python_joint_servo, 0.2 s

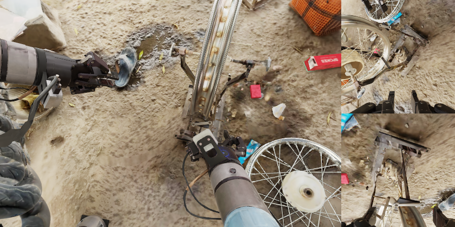R joints -44 -65 -125 -44 70 26, 466 -148 339, 64 15 -75, -23 97 0, 88. L joints -75 -86 -85 -86 54 -20, 564 154 453, 33 -52 -79, -43 67 -61, 28. Camera 365 -77 851, 29 11 -95, 15 -99 -7
right.servo_j([-0.776, -1.133, -2.175, -0.773, 1.218, 0.461])
right.gripper.move(0.088)
left.servo_j([-1.306, -1.507, -1.492, -1.498, 0.946, -0.356])
left.gripper.move(0.028)

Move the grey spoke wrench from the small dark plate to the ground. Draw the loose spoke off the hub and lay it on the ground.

right.servo_j([-0.759, -1.165, -2.184, -0.718, 1.214, 0.450])
left.servo_j([-1.409, -1.688, -1.387, -1.341, 0.752, -0.757])
